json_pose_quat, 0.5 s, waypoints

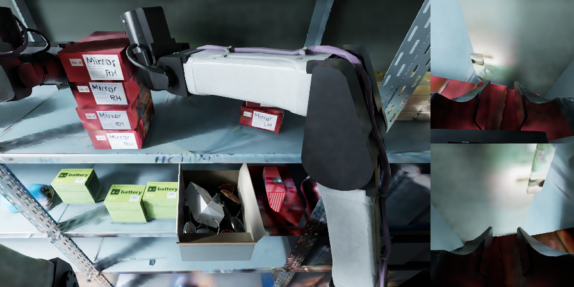R 460 129 157, 98 0 -19, -19 0 -98, 39. L 454 307 160, 98 0 -19, 19 0 98, 38. Camera -94 -2 338, 78 -2 -63, -2 -100 1
{"right": {"position": [0.460, 0.129, 0.157], "rotation": [0.447, -0.547, 0.546, -0.450], "gripper": 0.039}, "left": {"position": [0.454, 0.307, 0.160], "rotation": [0.451, 0.545, 0.545, 0.450], "gripper": 0.038}}

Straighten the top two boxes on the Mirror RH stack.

{"right": {"position": [0.441, 0.172, 0.153], "rotation": [0.468, -0.564, 0.531, -0.426]}, "left": {"position": [0.445, 0.265, 0.160], "rotation": [0.479, 0.568, 0.518, 0.424], "gripper": 0.039}}
